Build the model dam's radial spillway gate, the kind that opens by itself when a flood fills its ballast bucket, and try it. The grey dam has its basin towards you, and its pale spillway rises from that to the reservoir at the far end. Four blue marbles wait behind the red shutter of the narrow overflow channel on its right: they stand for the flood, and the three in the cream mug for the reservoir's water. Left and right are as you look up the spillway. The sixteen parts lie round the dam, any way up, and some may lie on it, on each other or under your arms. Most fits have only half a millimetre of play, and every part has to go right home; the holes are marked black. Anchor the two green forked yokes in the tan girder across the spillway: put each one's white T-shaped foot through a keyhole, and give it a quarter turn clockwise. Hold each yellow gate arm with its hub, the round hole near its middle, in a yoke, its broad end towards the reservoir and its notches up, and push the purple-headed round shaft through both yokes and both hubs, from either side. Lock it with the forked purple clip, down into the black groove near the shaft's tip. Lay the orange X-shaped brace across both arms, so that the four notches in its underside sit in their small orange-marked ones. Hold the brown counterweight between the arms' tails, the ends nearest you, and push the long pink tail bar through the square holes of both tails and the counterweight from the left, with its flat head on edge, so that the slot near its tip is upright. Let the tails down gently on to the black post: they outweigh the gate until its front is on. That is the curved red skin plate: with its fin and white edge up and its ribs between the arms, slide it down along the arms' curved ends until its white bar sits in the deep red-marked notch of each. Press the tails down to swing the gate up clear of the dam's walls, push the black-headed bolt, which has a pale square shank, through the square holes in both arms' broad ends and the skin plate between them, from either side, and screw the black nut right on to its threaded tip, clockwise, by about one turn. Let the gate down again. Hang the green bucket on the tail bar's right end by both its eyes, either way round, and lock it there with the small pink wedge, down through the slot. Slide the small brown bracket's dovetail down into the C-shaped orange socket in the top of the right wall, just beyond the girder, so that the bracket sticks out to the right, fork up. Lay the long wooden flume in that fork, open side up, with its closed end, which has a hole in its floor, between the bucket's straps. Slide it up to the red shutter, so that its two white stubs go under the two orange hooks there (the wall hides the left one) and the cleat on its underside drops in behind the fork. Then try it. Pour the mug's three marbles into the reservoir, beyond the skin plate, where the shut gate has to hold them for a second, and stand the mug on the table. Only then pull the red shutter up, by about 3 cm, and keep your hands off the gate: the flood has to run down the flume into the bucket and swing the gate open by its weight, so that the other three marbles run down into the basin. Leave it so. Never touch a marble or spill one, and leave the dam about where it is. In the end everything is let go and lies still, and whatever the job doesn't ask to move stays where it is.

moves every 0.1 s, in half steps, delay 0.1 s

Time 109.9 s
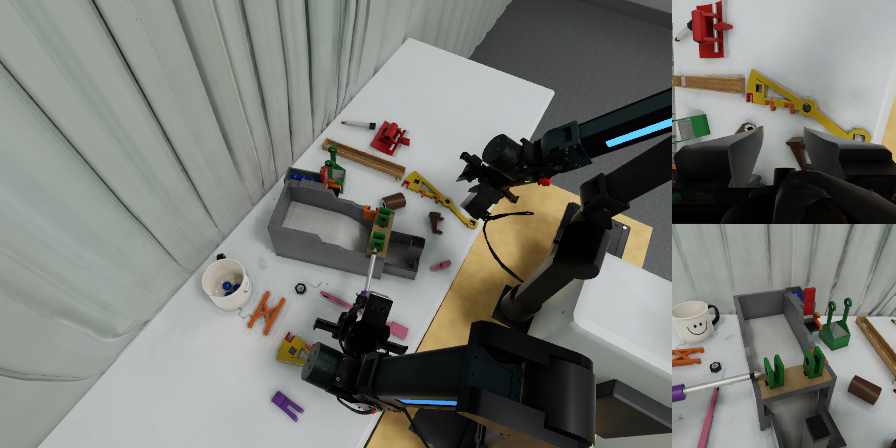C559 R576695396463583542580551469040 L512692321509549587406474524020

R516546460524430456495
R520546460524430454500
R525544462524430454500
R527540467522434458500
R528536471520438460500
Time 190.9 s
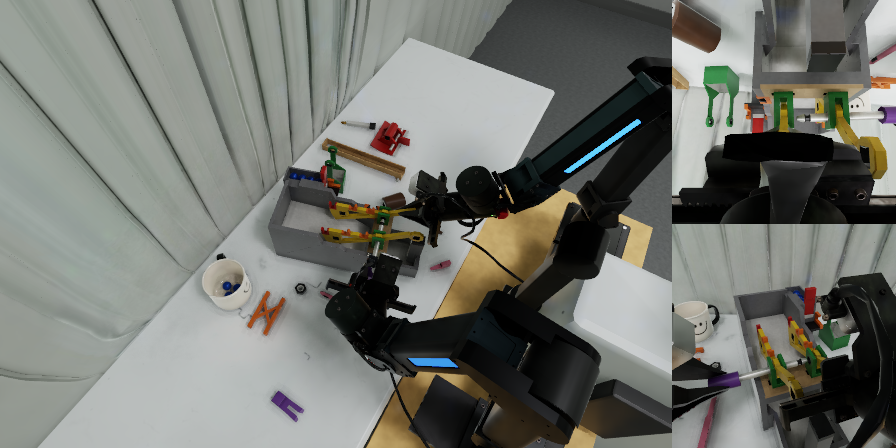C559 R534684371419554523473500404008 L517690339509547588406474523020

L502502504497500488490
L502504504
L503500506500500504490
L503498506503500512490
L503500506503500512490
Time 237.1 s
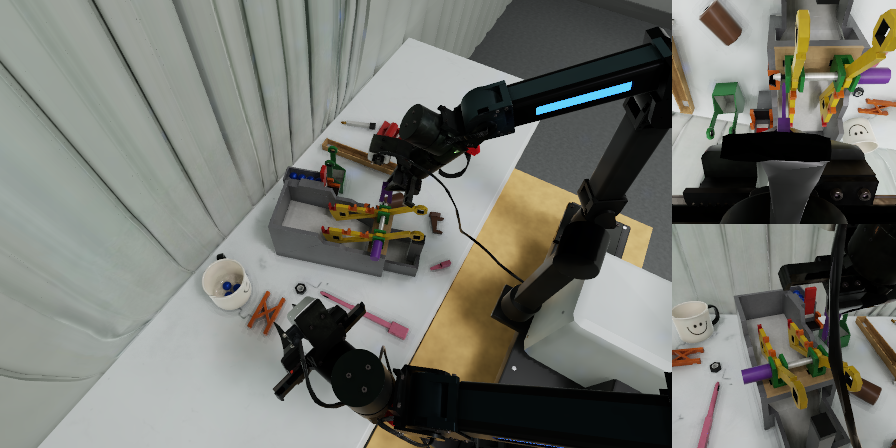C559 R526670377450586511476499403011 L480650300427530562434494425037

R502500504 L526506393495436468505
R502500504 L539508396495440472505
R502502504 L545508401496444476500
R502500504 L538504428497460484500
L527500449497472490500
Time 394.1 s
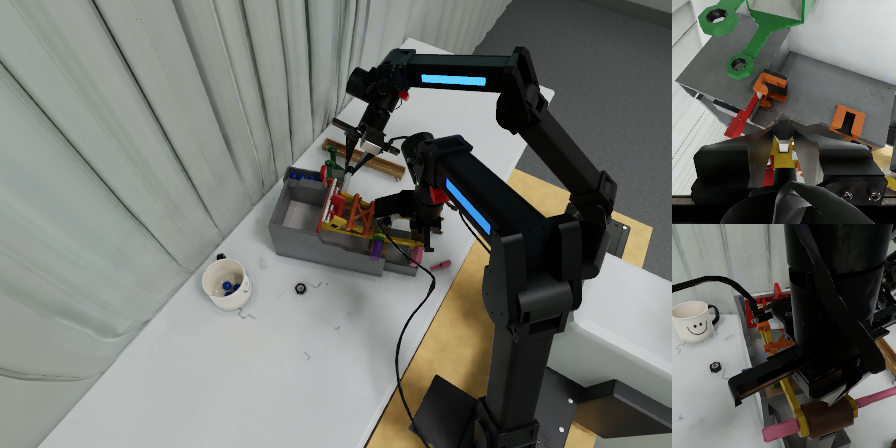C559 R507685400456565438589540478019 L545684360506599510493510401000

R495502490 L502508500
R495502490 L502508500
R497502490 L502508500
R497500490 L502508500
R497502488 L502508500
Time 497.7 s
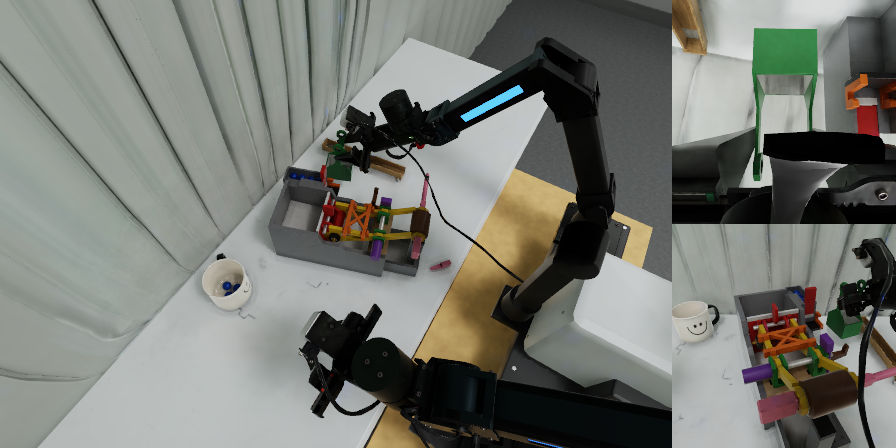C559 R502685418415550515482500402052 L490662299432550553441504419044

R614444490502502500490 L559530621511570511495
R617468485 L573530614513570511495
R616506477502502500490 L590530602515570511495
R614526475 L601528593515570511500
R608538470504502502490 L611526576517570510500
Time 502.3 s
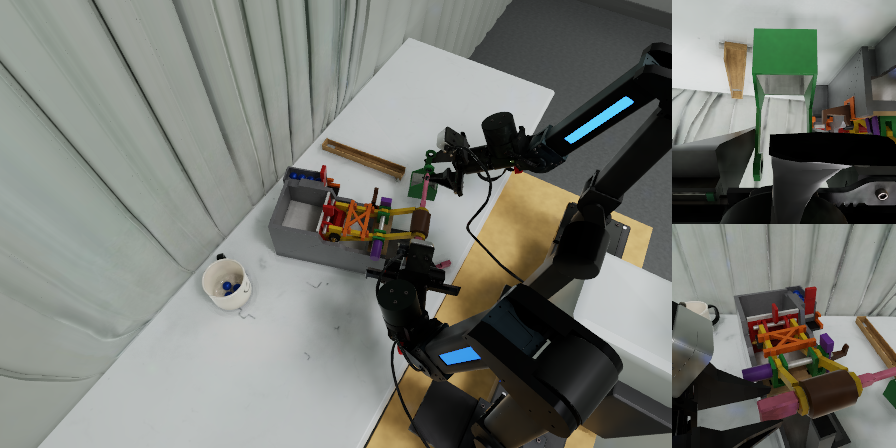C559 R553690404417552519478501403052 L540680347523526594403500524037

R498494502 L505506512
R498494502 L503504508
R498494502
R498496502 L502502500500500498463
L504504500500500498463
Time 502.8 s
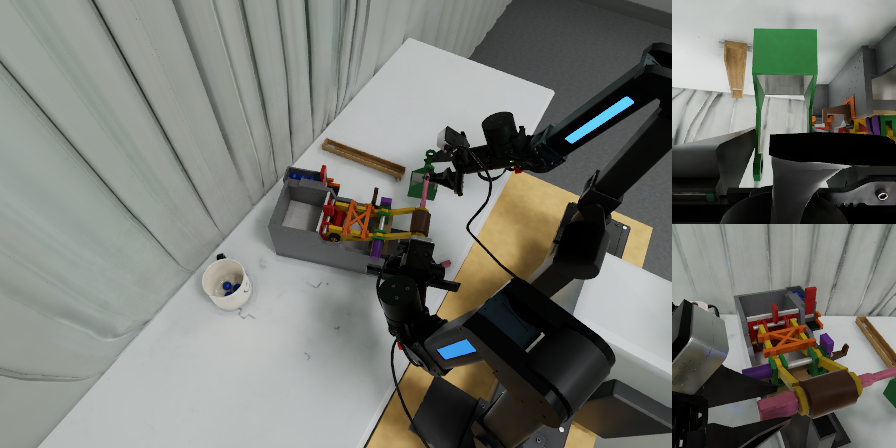C559 R553690404417552520478501403052 L540680348523526594403499524029

L504504500500500498478
L502504500498500498487
L502506500498500498487
L502506498498500498487
L502506500
L502506500
L502506498
L502506498
L502506500
L502506500
L502506498
L502506498
L502506500
L502506500
L502506498
L502506498
L502506498
L502506500
L502506500
L502504498
L502504498
L500506498
L500506500
L502506500
L502506500
L502504498
L502504498
L502506498
L502506498
L502504500
L502504500
R500500496 L502506498
R497500490 L502506498
R497500486 L502506498
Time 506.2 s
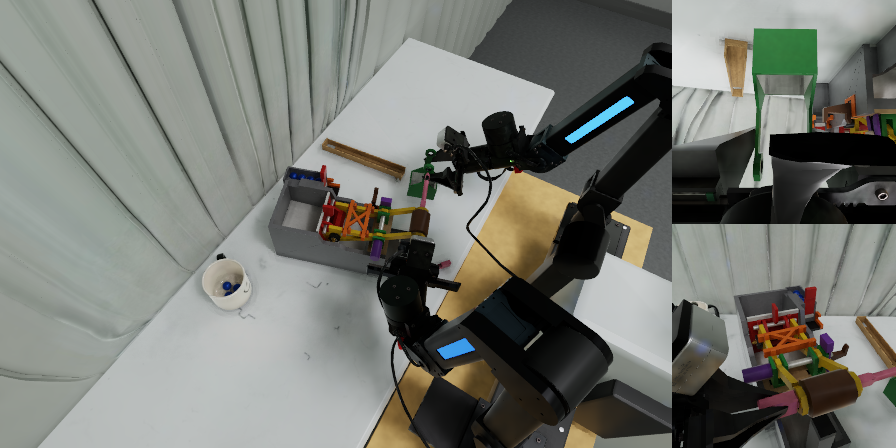C559 R552689404416551520478501403052 L540680348523525594403499524014

R499500484500504500490 L502504498
R501502486 L502504500
R499502486 L502506500
R499500486 L500506498
R499500486 L502504498
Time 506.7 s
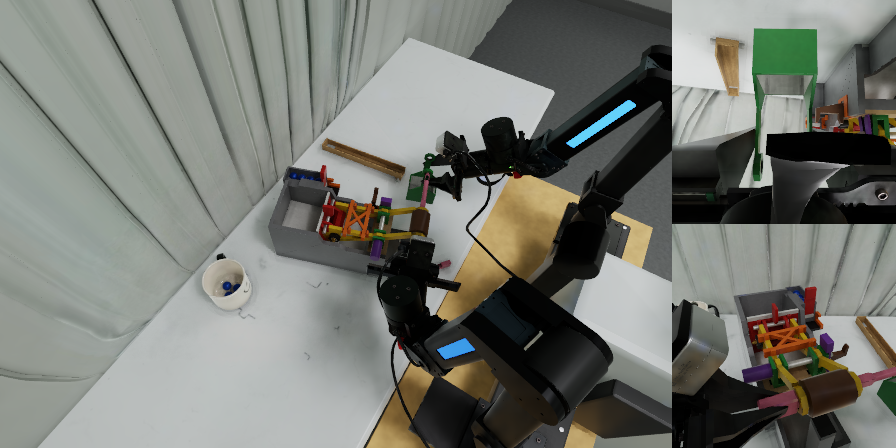C559 R551689401417551521477502403052 L540680348523525594403499524014

R499500486 L502504500
R499500486 L502506500
R499500484 L500506498
R499502484 L500504498
R499502486 L502506498
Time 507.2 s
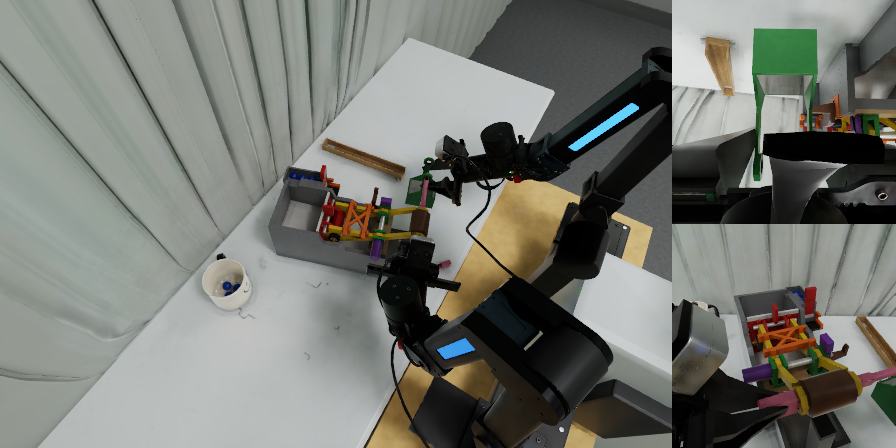C559 R551689398417551521477502403052 L540680349523525594403499524014

R499500486 L502506500
R499502486 L502504500
R499502486 L502504498
R499500486 L502506498
R499500486 L502506500
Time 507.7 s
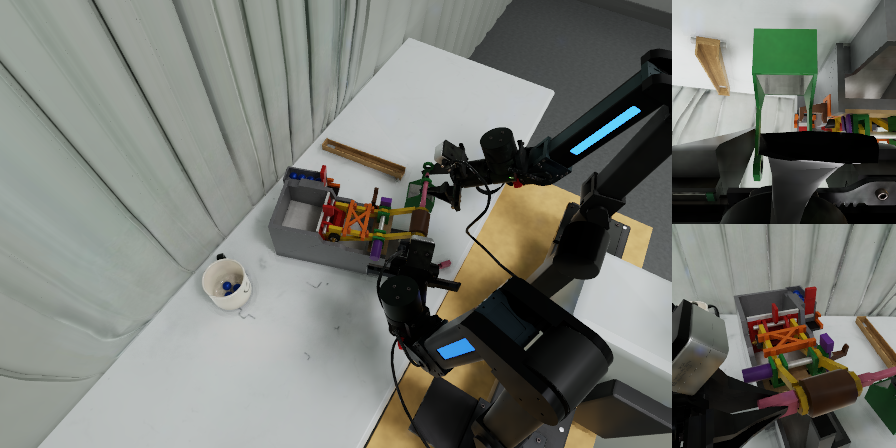C559 R550689395417551521477502403052 L540680349523525594403499524014

R499502484 L502506500
R499502486 L502506498
R499500486 L502504498
R499500486 L502504498
R501502486 L502506500
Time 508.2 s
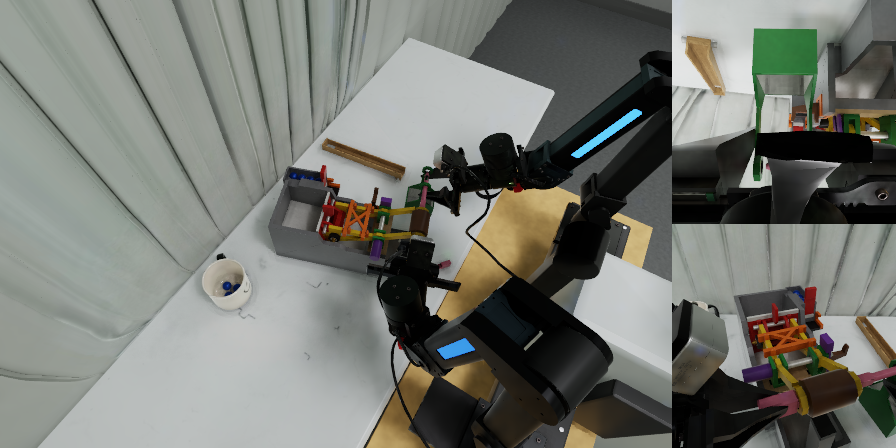C559 R549689391417551521477502403052 L540680349523525594403499524014

R501502486 L502506500
R499502486 L502506498
R499502488 L500504498
R499502488496502500490 L502504498
R499500484 L502506500
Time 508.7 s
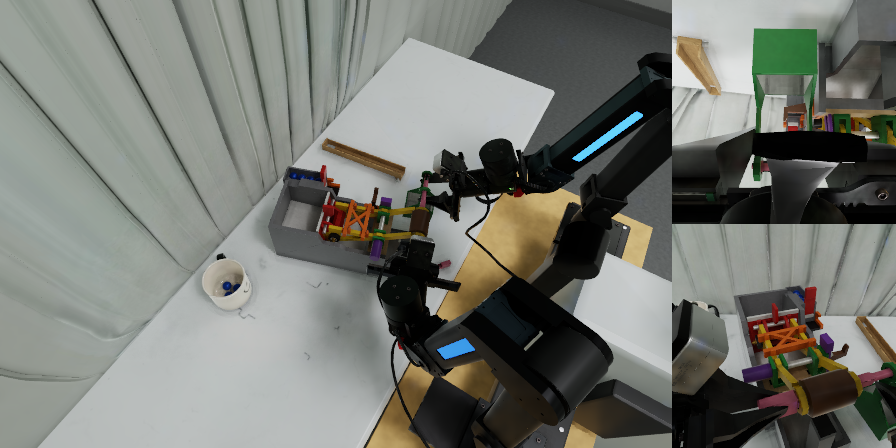C559 R548689389417551521477502403052 L540680348523525594403499524014

R499502484 L502506500
R499502486 L502504498
R499502486 L502504498
R499502486 L502506500
R499502488 L502506500
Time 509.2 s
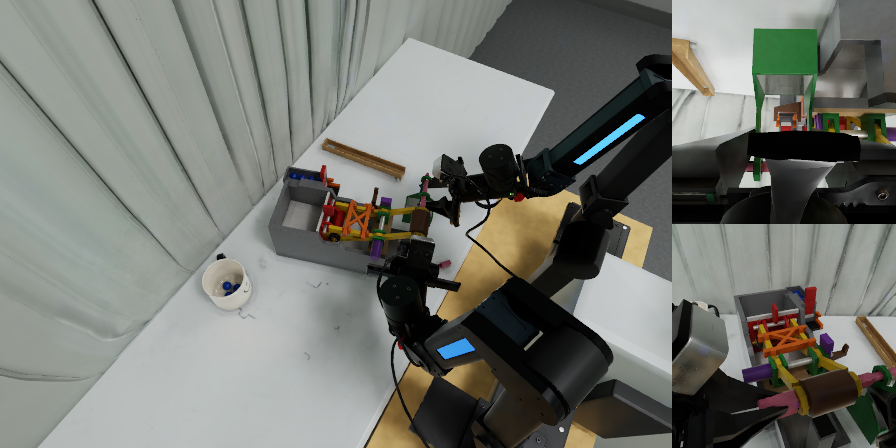C559 R547689385416551520477501403052 L540680348523525594403499524014

R499500488 L500504498
R501502492 L500504498
L502506498
L502506500
L502504500
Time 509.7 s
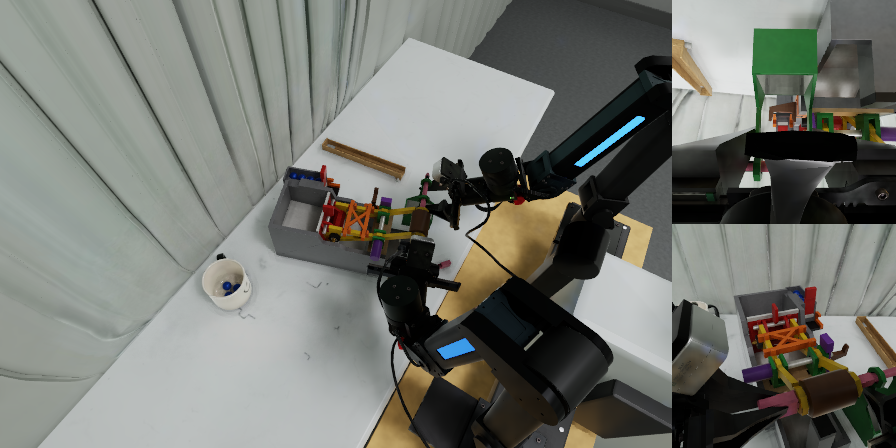C559 R547689383416551520477501403052 L540680348523525594403499524014

L502504498
L502506498
L502506500
L500504500
L500504498
L502506498
L502506500
L502504500
L500504498
L500506498
L502506500
L502504500
L500504498
L500506498
L502506500
L502504500
L500504498
L500504498
L502506500
L502506500
L500504500
R500500500500500500514 L500504498
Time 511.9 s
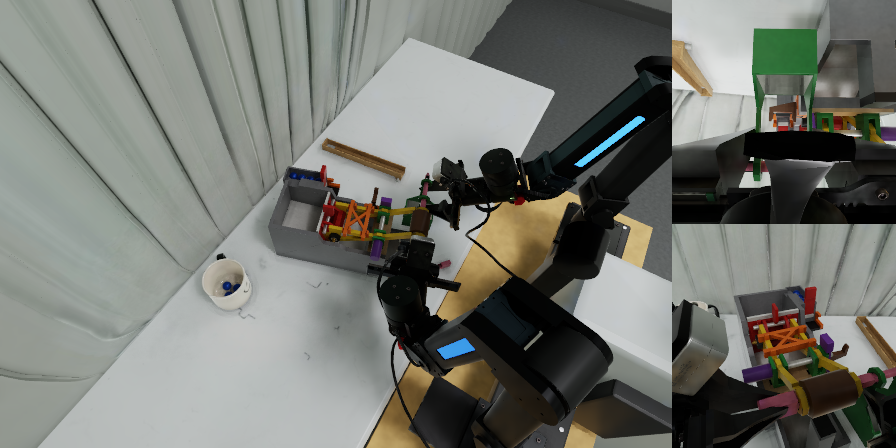C559 R547689383416551521477501403052 L540680348524525594403500524014

R500500500500500500510 L502504498
R500500502500500500507 L502506500
R498496502 L502506500
R498496502 L500504498
R496498502 L500504498
R496498502 L502506500
R496496502 L502506500
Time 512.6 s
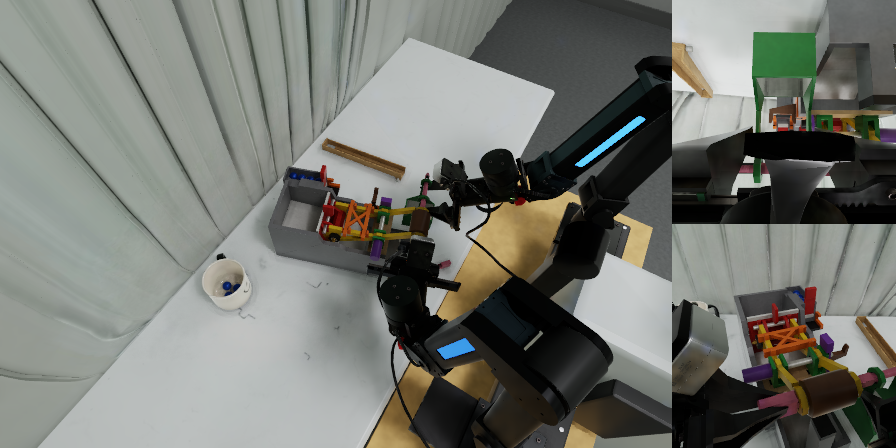C559 R548690383417552520477501403061 L540680348523525594403499524014

R498494502 L502504498
R500494502 L502504498
R512486499 L500506500
R524480494 L502506500
R531482489490504501500 L502504498
R537488485480510500500 L500504498
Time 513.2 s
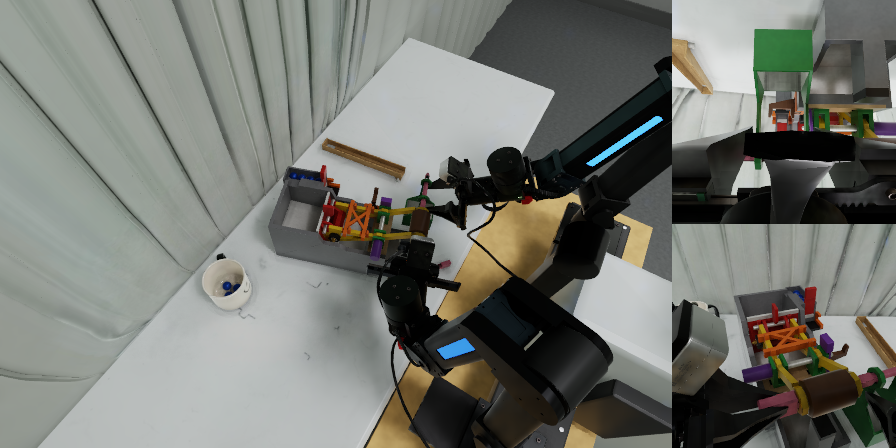C559 R551687382416551520477500403061 L540680348523525594403499524014

R528504481460520498500 L502506498
R518518480444528497500 L502506500
R512524479432534498493 L502504500
R508522477426538501493 L500504498
R506520475424542499494 L500506498
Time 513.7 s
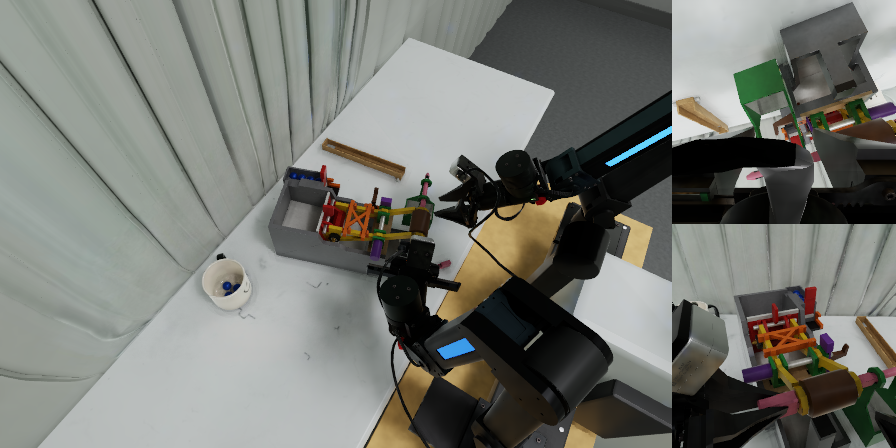C559 R557689377420558516462471412058 L540680348523525594403499524014

R506522475425544497500 L502506500
R506522475427546495495 L502506500
R508522475427548493500 L502504498
R508520477429550490500 L502504498
R510520477431550488500 L502506498
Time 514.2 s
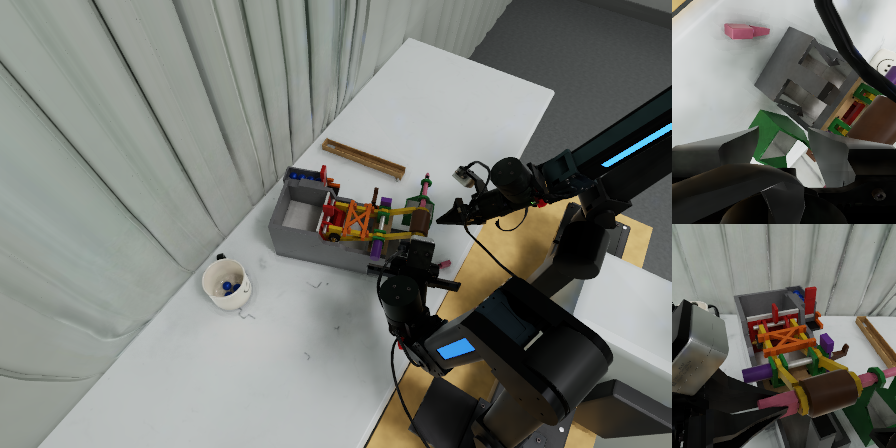C559 R560696370428569504434433466049 L540680348523525594403499524014

R512520479432552486494 L500506498
R512520479434554486494 L500504500
R514518479438556484494 L502504500
R514518479438558482500 L502506498
R516518480440560479500 L502506498
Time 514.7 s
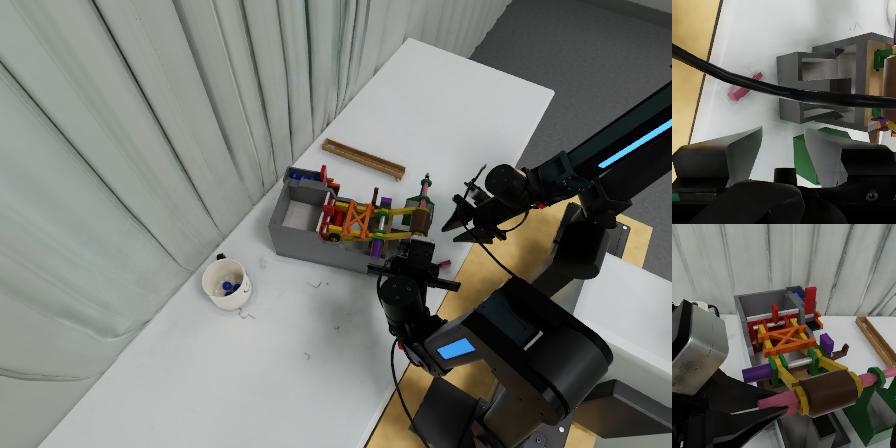C559 R564702365437577495425441530041 L540680348523525594403499524014

R518520480442560477500 L502504500
R520518480444562477495 L502506500
R520518480445562475495 L500506498
R520518482451560474495 L500504498
R518516482455556474500 L502504500
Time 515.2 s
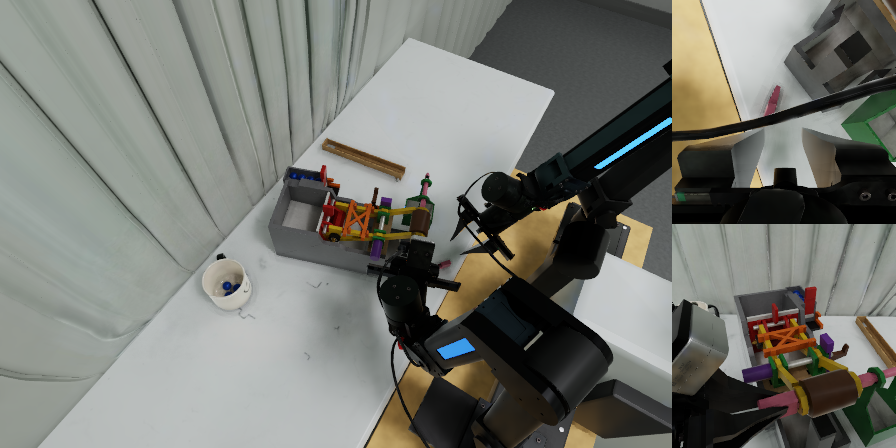C559 R569706360447584487445478581035 L540680348523525594403499524014

R515510487466544481500 L502506500
R511506491477530486500 L502506498
R506504495489516491500 L502506498
R504502498495506494500 L502504500
L500504498
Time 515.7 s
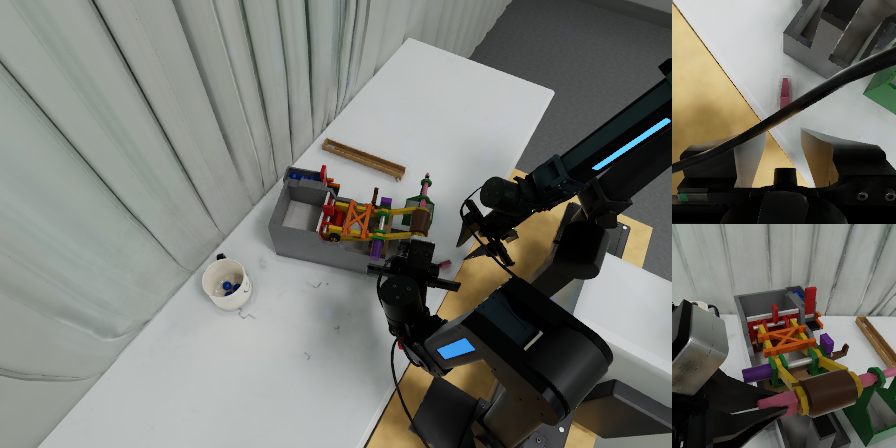C559 R571708357453587484467500594033 L540680348523525594403499524014

L500506498
L502506500
L502504500
L500504498
L502506498
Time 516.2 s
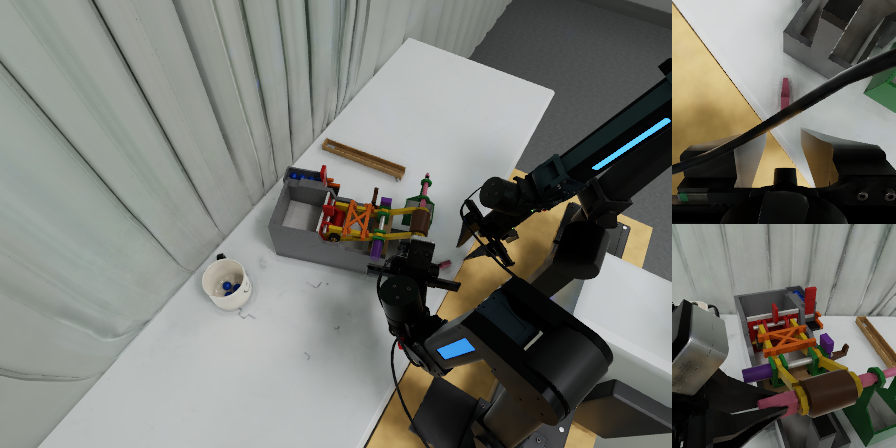C559 R571708357454587484467500594033 L540680348523525594403499524014

L502506500
L502506500
L502506498
L500504498
L500504498
L502506500
L502506500
L502506498
L502506498
L502504500
L502504500
L500506498
L500506498
L502504498
L502504500
L502506500
L502506498
R494508499 L502504498
R490516497 L502504500
R482524496 L500506500
R477524494 L500506498
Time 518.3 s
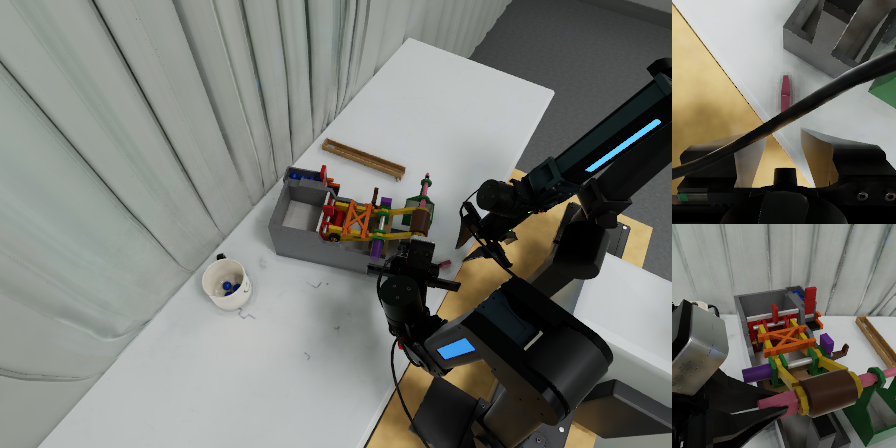C559 R571711357455588483467501595033 L540680348523525594403499524014

R478520496501502506500 L502504498
R484510497 L502504500
R488510497 L502506500
R492514499 L500506498
R490514499 L500504498
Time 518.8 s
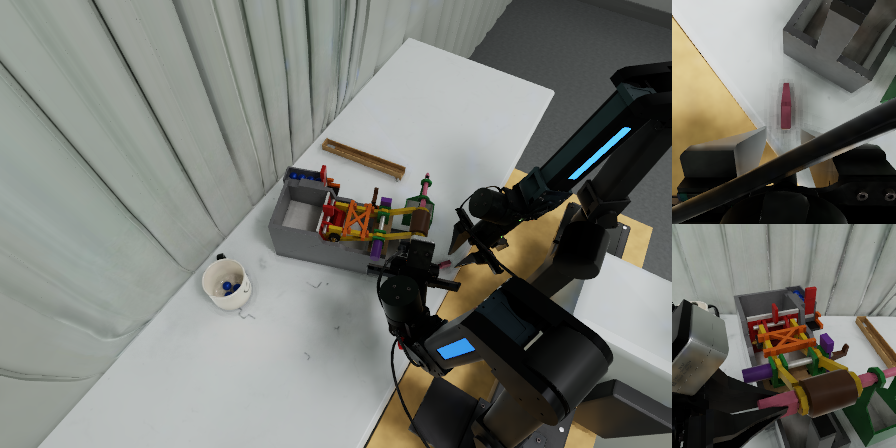C559 R568715356454587483468502595033 L540680348523525594403499524014

R488510499 L502504500
R492506499 L502506500
R494508501 L502506498
R494510501 L500504498
R494506501 L502506498
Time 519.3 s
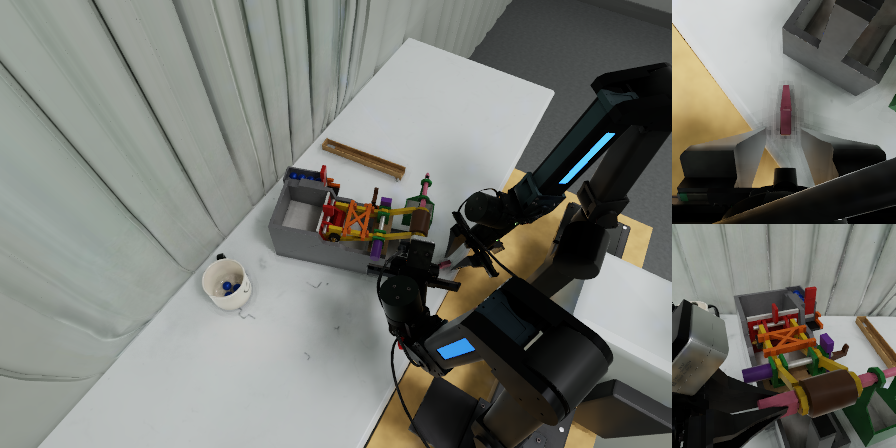C559 R566718355454587483468501595033 L540680348523525594403499524014

R496502500 L502506500
R498500500500500502467 L502504500
R500500500500500500467 L502504498
R500500502502500500483 L500506498
R502502502502500500491 L500506498
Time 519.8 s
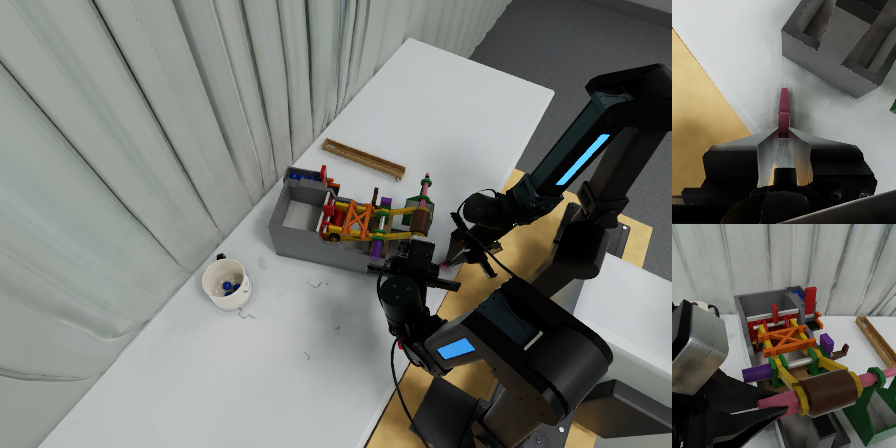C559 R565718355453587483468501595010 L540680348523525594403499524014

R502502502502500500491 L502506500
R502502502502500500491 L502504500
L502504498
L502506498
L502506498
L502506500
L502504500
L500504498
L500506498
L502506498
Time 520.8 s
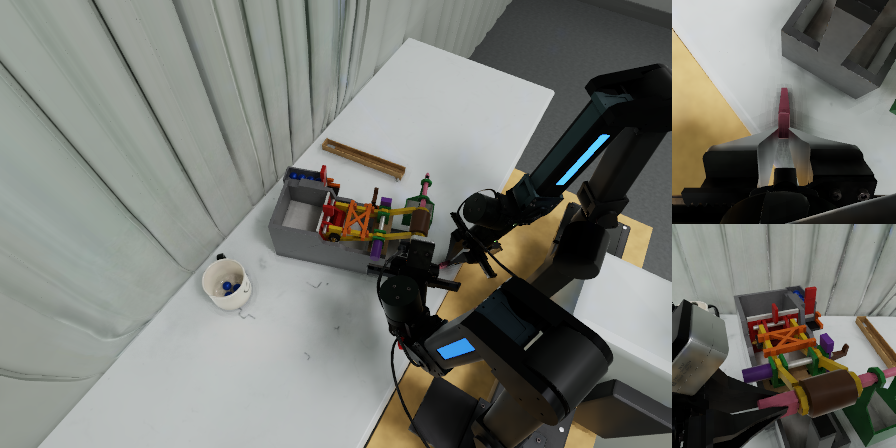C559 R565718355453587483468501595010 L540680348523525594403499524014

L502504500
L502504500
L502506498
L502506498
L502504500
L502506500
L500506498
L502504498
L502504500
L502506500
L500506498
L500504498
L502504498
L502506500
L502506500
L502506498
L500504498
L500504498
L502506500
R500492500 L502506500
R498484500 L502506498
R496462496 L502504498
R489442491496498502492 L502504500
R485414491494498503492 L500506498
R489398491 L500506498
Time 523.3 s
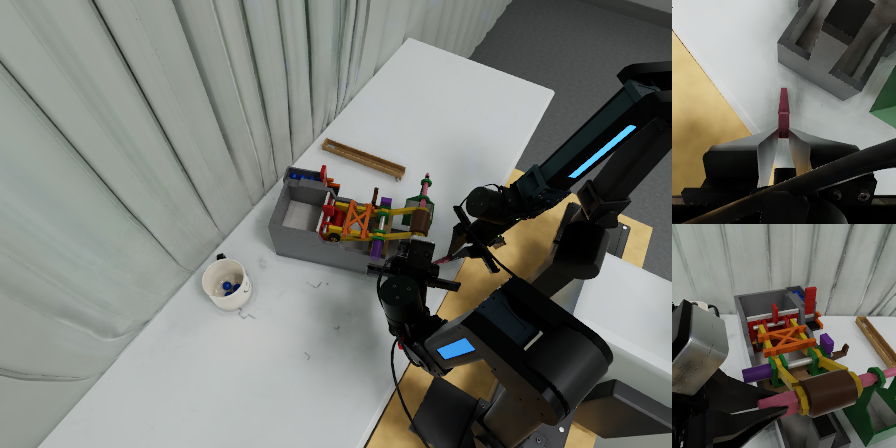C559 R565711357453587486469499595010 L540680348523525594403499524014

R495386492498494502492 L502506500
R504384496502490502492 L502504500
R500400504513474509492 L502504498
R495416511523460514491 L502506498
R484436518534448521491 L502506500
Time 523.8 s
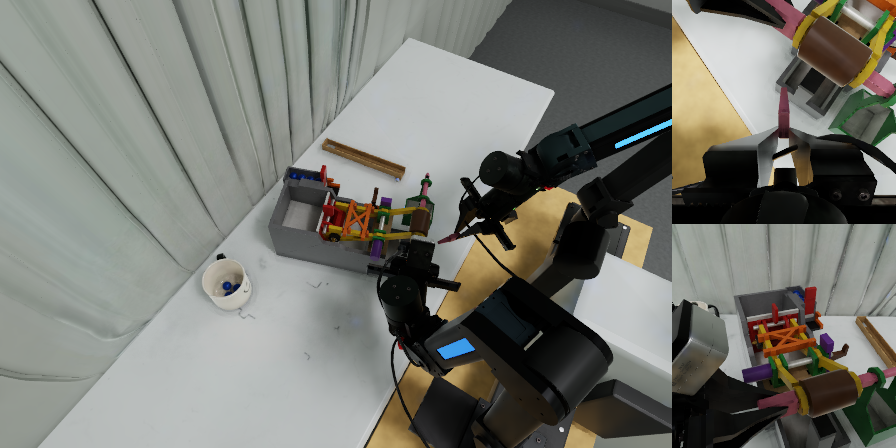C559 R564686358451586487460491591010 L540680348523525594403499524014

R470442523543440526491 L500506498
R466444525549436530491 L500504498
R464440527553436531491 L502504500
R464438527555438529491 L502506500
R465436529557438529491 L502506498
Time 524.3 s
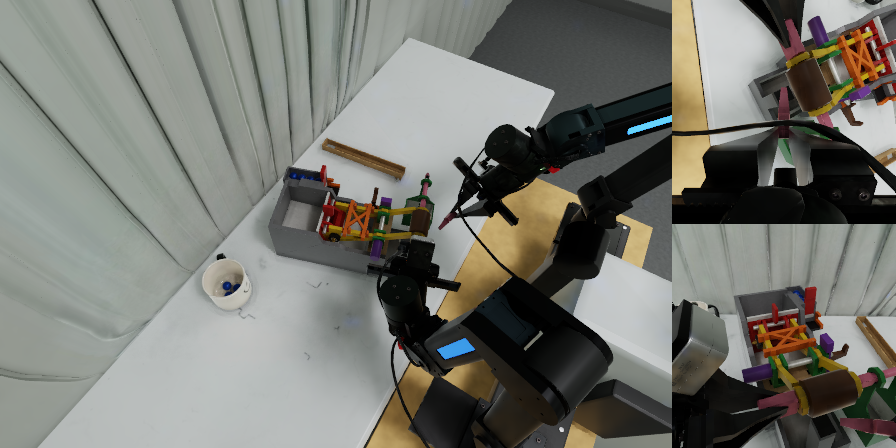C559 R559676365442581492430455556010 L540680348523525594403499524014

R469434531559440527491 L500504498
R471434531563442526491 L502506500
R471432533564444524491 L502506500
R473430535566444524491 L500504498
R475428534568446522491 L502504498
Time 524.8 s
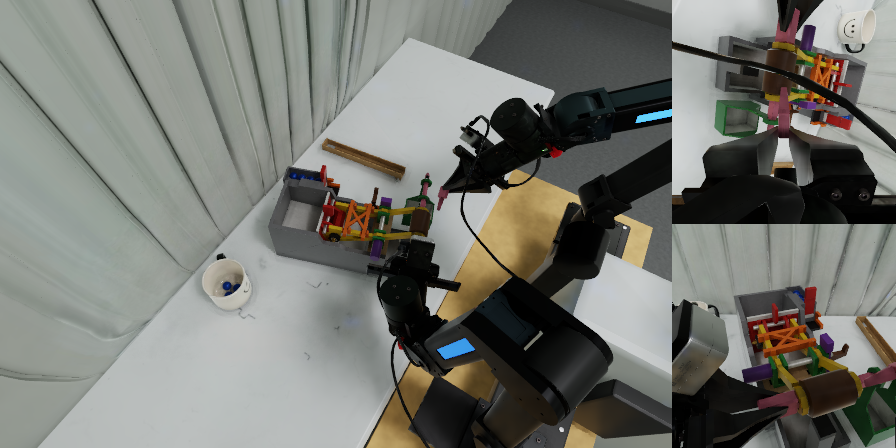C559 R554665373433574501426433495010 L540680348523525594403499524014

R477428534570448522491 L502506500
R479426536572450520491 L502506500
R481424536572450518491 L502504498
R483422536574452515491 L500504498
R487424533576454513491 L500506498
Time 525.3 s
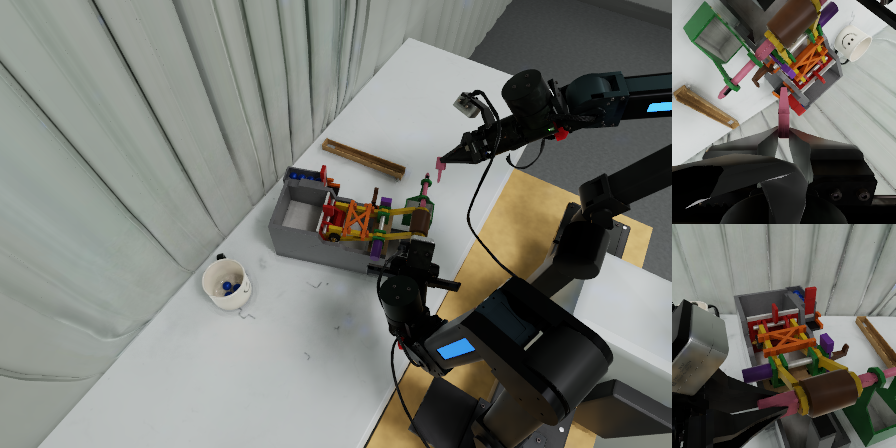C559 R552653382425565510445447435010 L540680348523525594403499524014

R489426531575458511491 L502506500
R491428531575460511491 L502504500
R486464527563466510491 L502504498
R482496522551472509491 L502506498
R485546509531482509491 L502506500
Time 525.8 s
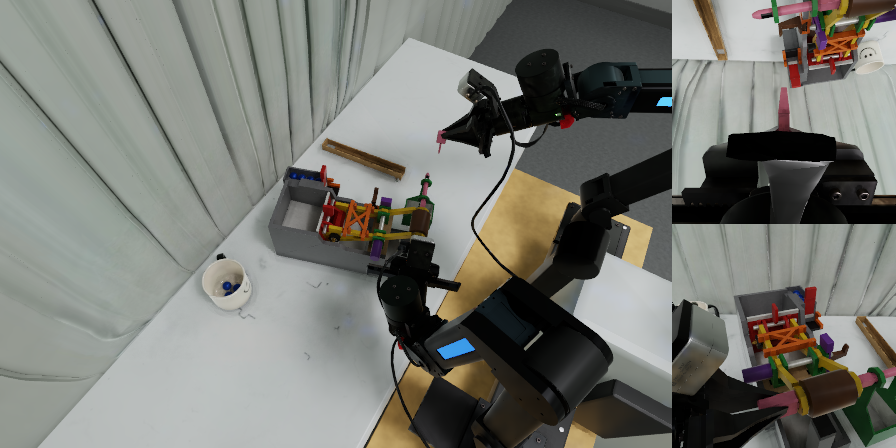C559 R552646390420557520470491405010 L540680348523525594403499524014

R486574503515490511491 L500506498
R488566499507494513491 L500504498
R488544497503494516491 L502504500
R484510497504496518491 L502506500
R482492498501496516491 L502506498
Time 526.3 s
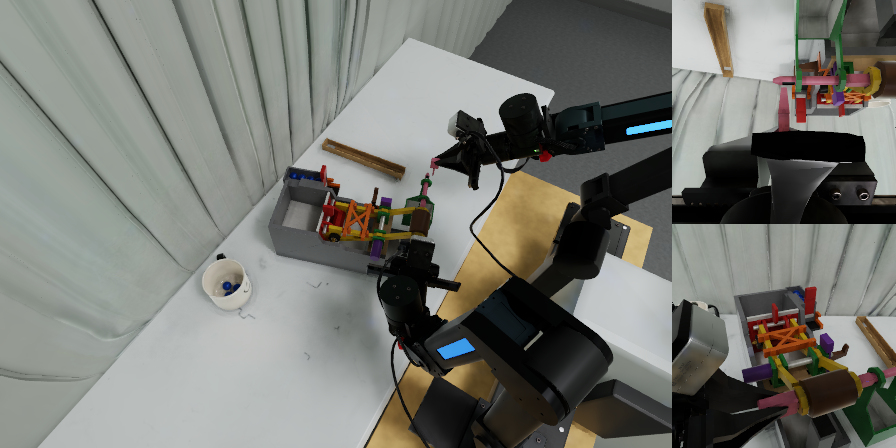C559 R553668391420557522474500403010 L540680348523525594403499524014

R482476496501494514491 L502506498
R486474495501494512491 L502504498
R486474495501494512491 L502504498
R486474495501496512491 L502506498
R486474495499496512491 L502506500
